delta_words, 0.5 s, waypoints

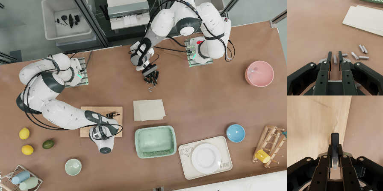R -249 1314 -47, -6 82 57, -13 -57 81, 12. L 90 1366 201, 46 49 -74, -85 0 -53, 17. Camera 1380, 0 100 8, 100 0 0

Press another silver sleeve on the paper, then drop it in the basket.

R right 0 tipaway 0 close 12 L right 2 away 1 tipaway 0 close 1
